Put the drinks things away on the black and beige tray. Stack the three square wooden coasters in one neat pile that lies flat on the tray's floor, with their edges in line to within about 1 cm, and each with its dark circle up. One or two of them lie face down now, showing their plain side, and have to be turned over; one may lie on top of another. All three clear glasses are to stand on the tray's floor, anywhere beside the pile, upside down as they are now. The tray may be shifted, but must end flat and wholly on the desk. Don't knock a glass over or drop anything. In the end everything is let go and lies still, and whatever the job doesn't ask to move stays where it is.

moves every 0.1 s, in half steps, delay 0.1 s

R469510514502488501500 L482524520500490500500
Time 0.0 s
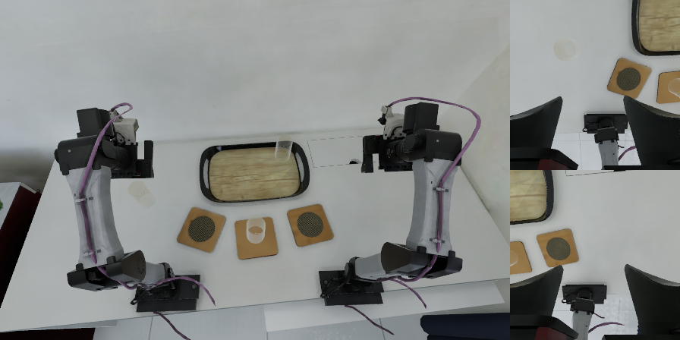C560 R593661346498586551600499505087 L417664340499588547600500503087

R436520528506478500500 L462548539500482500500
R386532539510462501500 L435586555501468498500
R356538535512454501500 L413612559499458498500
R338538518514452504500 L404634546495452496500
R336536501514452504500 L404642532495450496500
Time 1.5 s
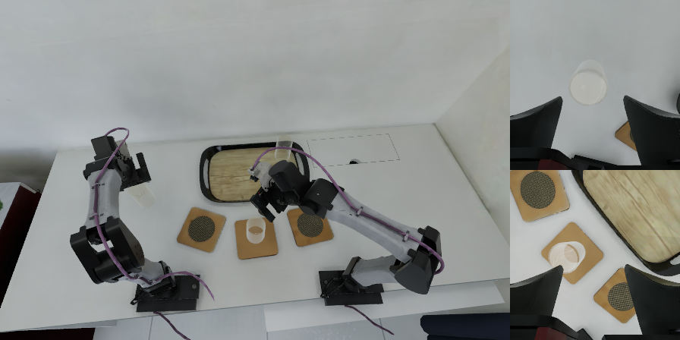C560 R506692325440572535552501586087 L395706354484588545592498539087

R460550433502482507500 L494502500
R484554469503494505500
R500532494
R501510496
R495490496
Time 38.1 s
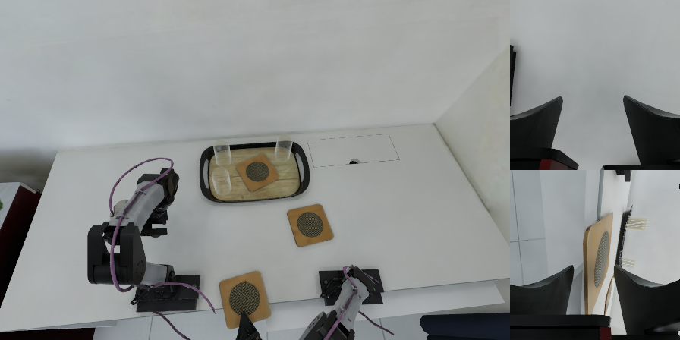C560 R491739247441531574489405530050 L410722321442580483472499596086

R498496501499500502491
hold
hold
hold
R502488501501500498481
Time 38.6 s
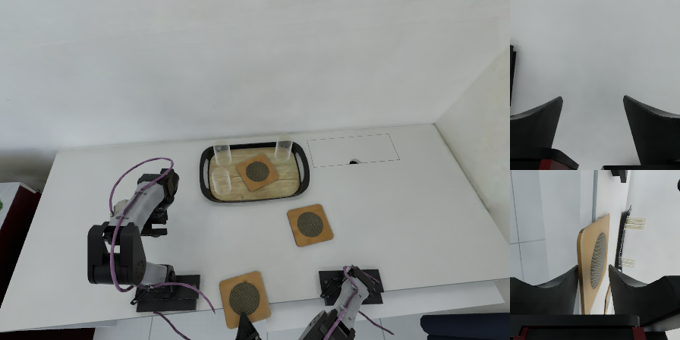C560 R490738247440530574490405530041 L410722321442580483472499596086

R502476501501500498481
R500456500498500499474
R500442500498500499484
R498424499498500499486
R497416497498502499493
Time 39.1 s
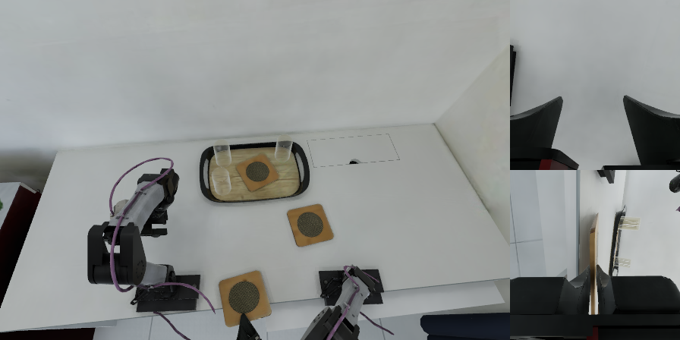C560 R491729248440530574490405530006 L410722321442580483472499596086

R485386510493508496495
R469358521484512498495
R462342548472518496495
R465340567469520492495
R476356587467518485495
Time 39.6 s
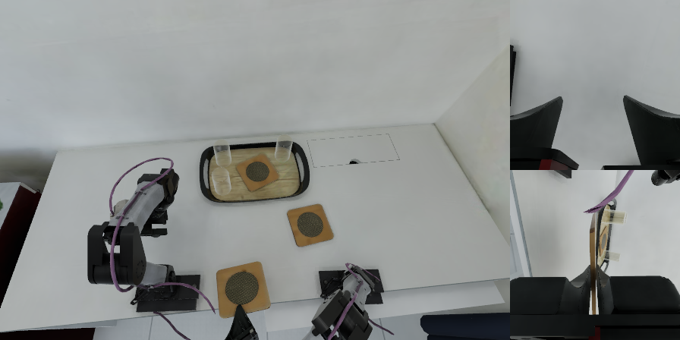C560 R486700257450538577489408538006 L410722321442580483472499596086

R486372596466514480495
R499382601464508480495
R505384605462504481495
R516388610460498487495
R523394612461492491495
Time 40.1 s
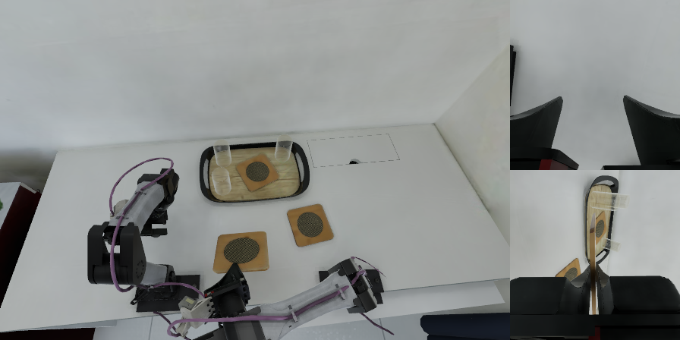C560 R486673282463558572490420559006 L410722321442580483472499596086

R529408620464484496495
R528420624465478499495
R513446634474468505495
R499468641480460511495
R495516640495452505495
